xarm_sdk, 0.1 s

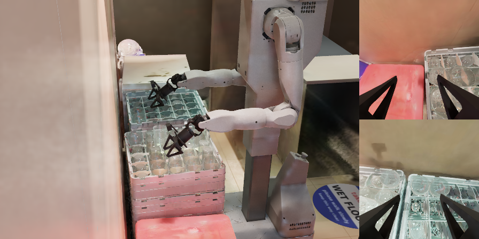R 594 -288 271, 78 -6 -62, 2 -99 13, 89. L 587 292 270, 78 9 -62, 0 -99 -15, 89. Base. Camera 862 2131 1381, -16 -88 -45, -98 18 0
right.set_servo_cartesian([593.8, -288.1, 270.6, 168.1, -50.5, 10.6])
right.set_gripper_position(841)
left.set_servo_cartesian([587.0, 292.2, 269.7, -166.9, -50.2, -10.0])
left.set_gripper_position(839)
base.move(0.0, 0.0, 0.0)

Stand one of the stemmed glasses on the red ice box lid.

right.set_servo_cartesian([593.9, -288.4, 270.7, 168.0, -50.5, 10.6])
left.set_servo_cartesian([587.0, 292.0, 269.7, -166.9, -50.2, -10.0])
left.set_gripper_position(845)
base.move(7.3, 0.3, 0.0)
